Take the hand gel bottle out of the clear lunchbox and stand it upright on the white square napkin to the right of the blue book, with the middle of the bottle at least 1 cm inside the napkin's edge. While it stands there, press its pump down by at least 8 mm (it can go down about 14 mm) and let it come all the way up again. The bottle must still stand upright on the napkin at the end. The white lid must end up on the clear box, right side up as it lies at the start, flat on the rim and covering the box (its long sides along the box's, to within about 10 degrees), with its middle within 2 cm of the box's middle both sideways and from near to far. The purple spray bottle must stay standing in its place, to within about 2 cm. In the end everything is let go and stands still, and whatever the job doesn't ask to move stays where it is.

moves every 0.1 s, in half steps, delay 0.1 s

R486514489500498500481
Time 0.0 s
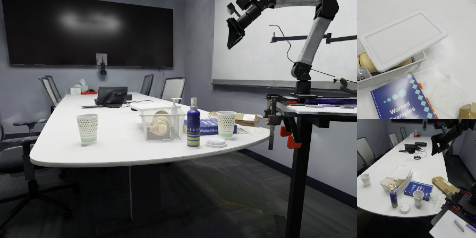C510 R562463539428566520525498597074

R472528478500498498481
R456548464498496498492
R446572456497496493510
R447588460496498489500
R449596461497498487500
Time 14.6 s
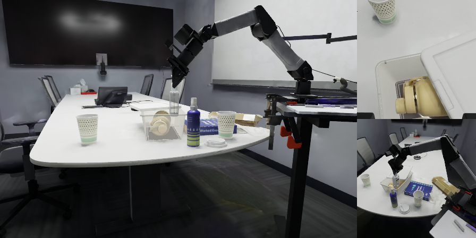C510 R496506499434575506508499600022

R516382499
R511402498499500506490
R513432499
R513444499
R507440497498500508490
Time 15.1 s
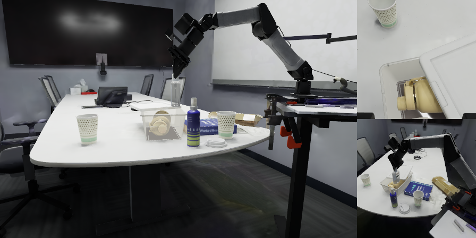C510 R498499499436577506508498600022

R501438496498500510490
R499438496498500512490
R495442495498500512490
R495458495498500510490
R495482495
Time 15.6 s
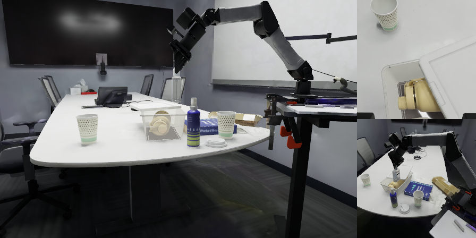C510 R498492499434575506508499600022

R501508496
R500522498
R500522498
R500522498
R500520500
R500520500
R500520500
R500520500
R500520500
R500518500
R500518500
R500518500
R500516500
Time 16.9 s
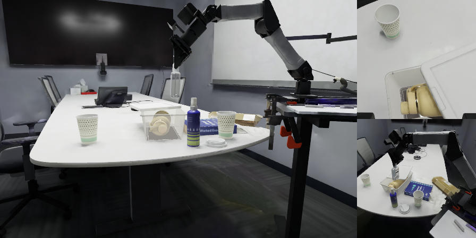C510 R498489499432573505508500600022

R502510500
hold
R498496500
R496492499
R496492499
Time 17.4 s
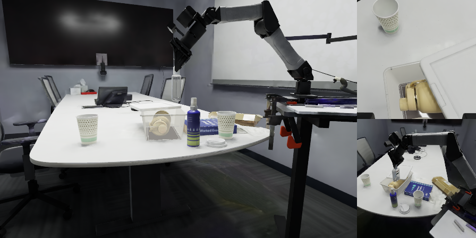C510 R499492499434575506508499600022

R510490522502502502490
R522488543502506502490
R539482569502510502490
R544452585500512508490
R534416599498516518490
R511402576499512524490
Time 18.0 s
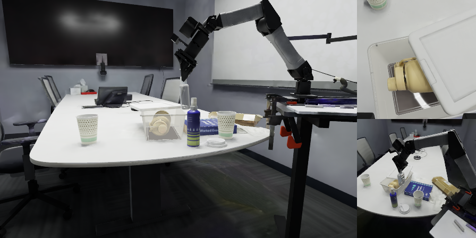C510 R507502506442581509511497599022

R510406568499510524490
R521426566500508520490
R540444574501508513490
R532450560500504510490
R528444571501506513490
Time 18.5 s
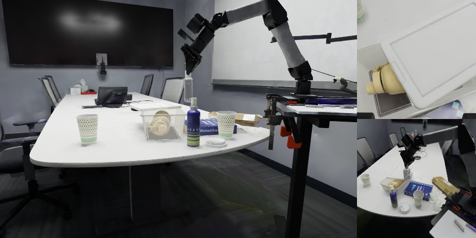C510 R513495519439578515521498598022

R530440574501506515490
R541438578501506515490
R530440560501504515490
R528444563501504515490
R525454567501504513490
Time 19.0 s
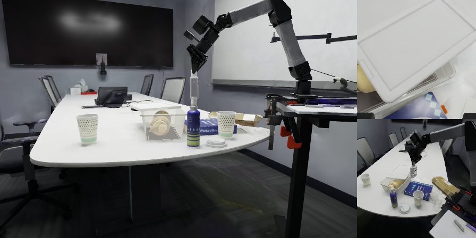C510 R520493534440577521530497595022

R535462577500504510490
R528462559500502510490
R525468565502502511490
R521472566501502513490
R521480574501502513490
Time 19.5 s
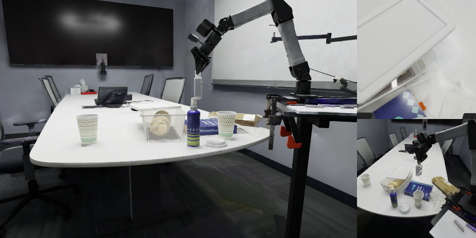C510 R526495547442577526537497593022

R515474554501500513490
R512480562503502513490
R507486563503500515490
R508496571503502513490
R505494554502500511490
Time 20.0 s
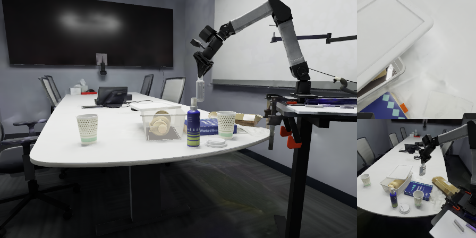C510 R530499559443577529543497590022

R503500562502502511490
R503516564502500509490
R508536571501502506490
R509536557
R509544555500500502490
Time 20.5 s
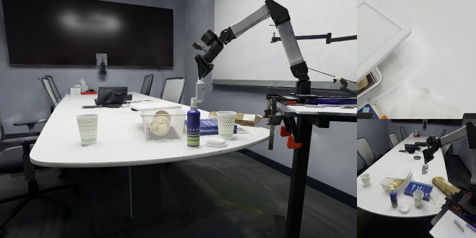C510 R532502572442574534549498587022

R505544554500500502490
R501548562501500504490
R502566549
R504574542
R501558523501496504490
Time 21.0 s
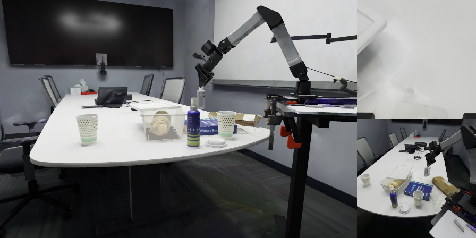C510 R534514582445575536553498585022

R495558513501494506490
R490558510503494507490
R487540512502494509490
R492534509503494507490
R494524509503494507490
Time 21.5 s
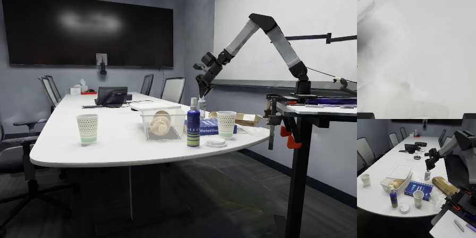C510 R535528583445576536553498585022

R492518511503494507490
R492522509501494506490
R497516505501494504490
R499510504500494502490
R499502506500494502527
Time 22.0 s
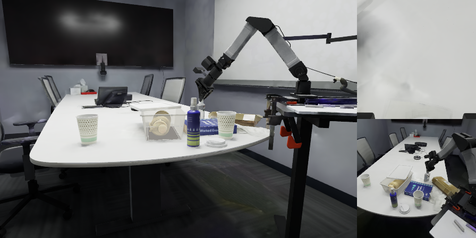C510 R534532584444574537553498585022

R499500506500494502528
R499500506500494502526
R501500504500494502505
R503502505
R504502503
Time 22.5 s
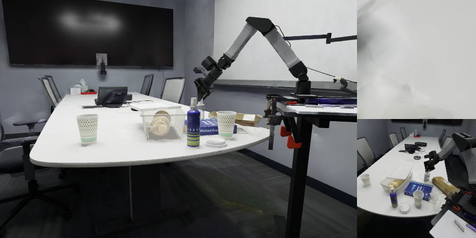C510 R533532584442573536552499585048

R504504501
R503504496
R512488490497500493500
R521470486494500491500
R536444477488500479500
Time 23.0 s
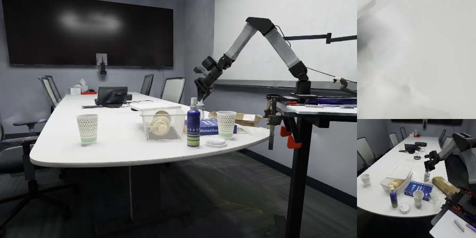C510 R534532584442573535551499586048

R545412469483500472500
R538384473482502468500
R525370479482502470500
R525390479482502468500
R541418472479502465500
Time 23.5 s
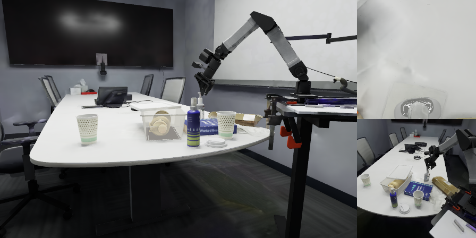C510 R537521582454584528551499586048

R548452467482502468460
R547478469485502474460
R540498474488502479467
R530498482491502484488
R517494487496502491500
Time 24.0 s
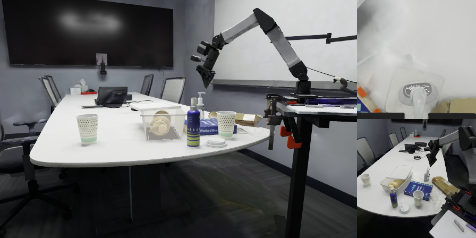C510 R541514580464591522551499586000

R510490492497502493500
R506490493
R505488495
R505490497
R502494498
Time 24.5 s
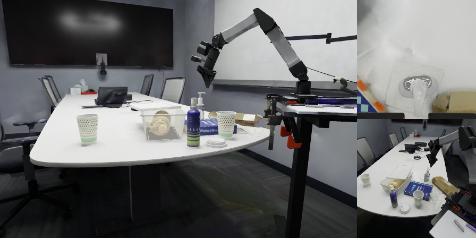C510 R543513579466592520551500586000

hold
hold
hold
R498498502
hold
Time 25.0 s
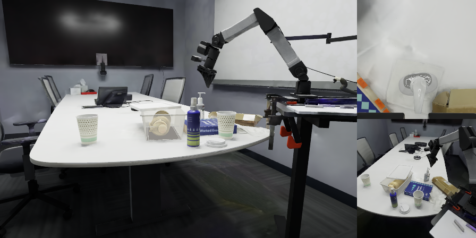C510 R543513579467592520551500586000

hold
hold
hold
R481502512
R464506523
R450510533
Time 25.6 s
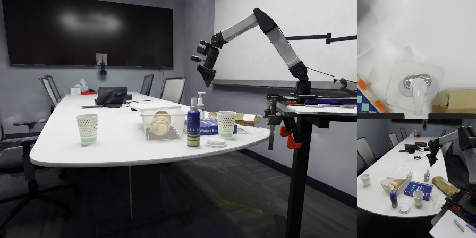C510 R541512580467592520551500586000

R452516533
R464524525
R474528519497500495500
R494536509497500493500
R504540503497500493500
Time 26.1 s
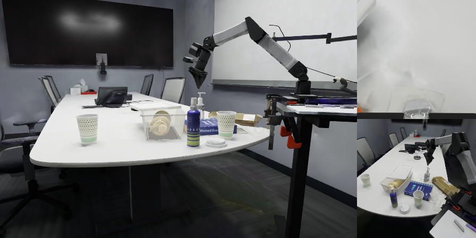C510 R530515587465591522551500586000

R518546493494500491500
R525552489492500488500
R534562485491500484500
R541574478488500481500
R537566481489500483500
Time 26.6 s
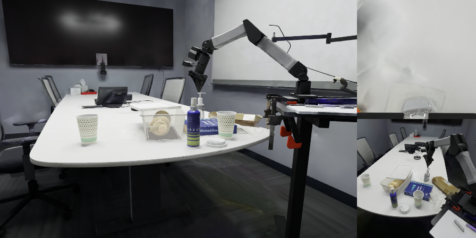C510 R531520586468592520551499586000

R544576476488500481500
R553584472486500477500
R558590469483500474500
R560588466483500472500
R560590468483500474500
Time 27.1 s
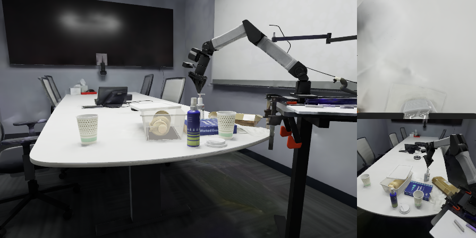C510 R531521586467592520551499586000

R562596466483500474500
R562598466483500474500
R563596464483500474500
R565596464483500474500
R567598463483500472500
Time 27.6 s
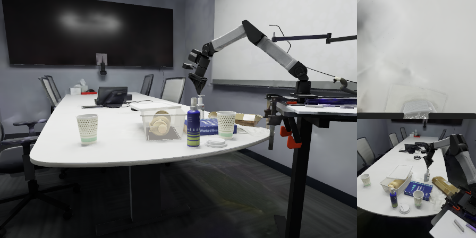C510 R531523586466592521551499586000

R569598461481500472500
R569598461482500470500
R574598460480500467500
R576598459480500467500
R576598459478500467500
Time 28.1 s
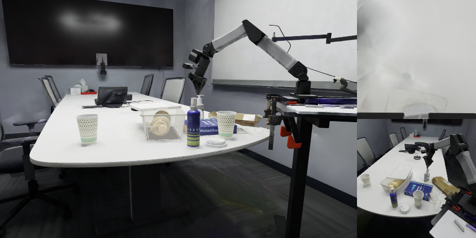C510 R530523587464591522552499586000

R576598459478500467500
R576598457479500465500
R576598459479500465500
R560566468483500472500
R543532478488500479500
R527502489491500486500
R511472498495500493500
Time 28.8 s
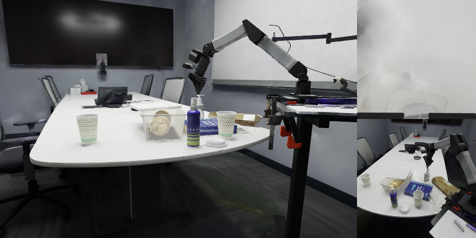C510 R530522587464591522552500586000

R511458498497500495500
R520456494495500493500
R517442489497498495500
R506426489500496500500
R489440465501488504540
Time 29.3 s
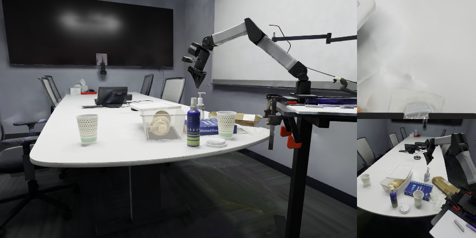C510 R529513587464591522552500586000

R474458439500478508540
R470470430500474508540
R463474423502470511522
R454472425503466517500
R448470426503464523500
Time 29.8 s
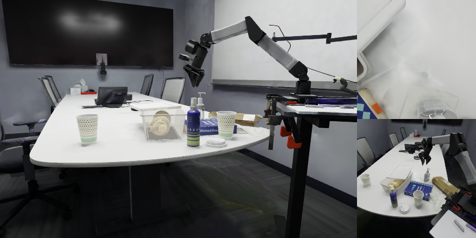C510 R525512577463591518543500590049

R455464450503472523500
R449462449505470526500
R444462445505468526500
R439466432504464527500
R450466445503470523500
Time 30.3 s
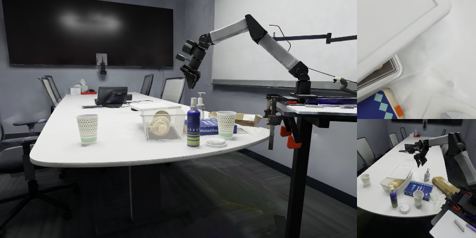C510 R518514565456589512528501596051

R450468438503468523500
R448470438503468523500
R443474431503464525500
R456478446502470521500
R455486440502468519500
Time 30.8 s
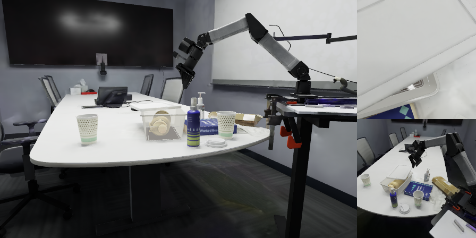C510 R509513553447585505512502599051

R454492437502468519500
R448498428502464519500
R457502442501470516500
R453512439501470515500
R450518438501470515500
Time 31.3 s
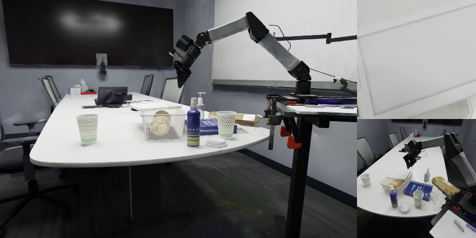C510 R502511540441581497496501600051

R441520432503468515500
R451514443501472513500
R448512438503472513500
R448516438503474513500
R443524433505474513500
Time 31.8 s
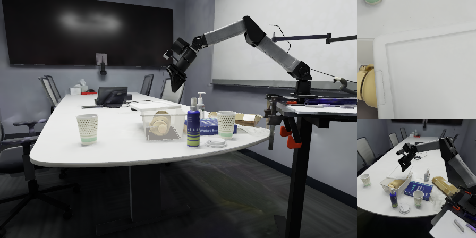C510 R493516528439578490482499598051

R458522446504478509500
R460530445505478507500
R460530449505480507500
R461530453505482505500
R477530463504484501500
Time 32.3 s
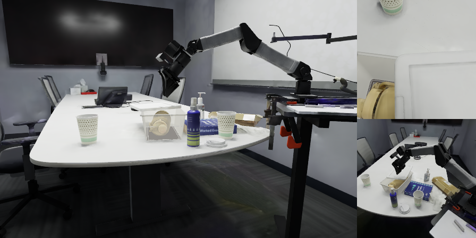C510 R485520518436575486473495596051

R493540474503488496500
R504544489503490495500
R504544499503492496500
R502540500502494498500
R498536498502494498500
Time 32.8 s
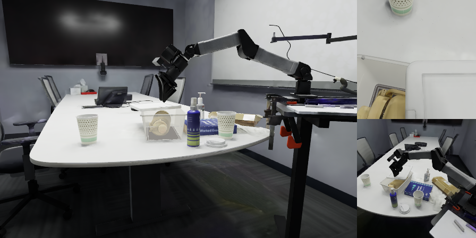C510 R483525513437576484469494595051

R498538500
R498542500502494500500
R496536499502494502500
R494528499501494504500
R494526499501494504500
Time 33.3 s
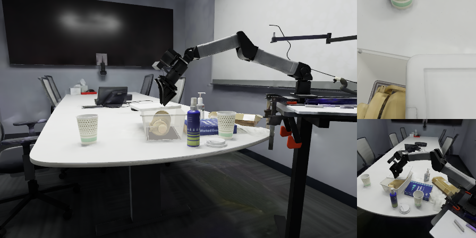C510 R483530513438576484469495595051

R498524500502494502500
R500522500502494500500
R500522498
R500522498
R500522498
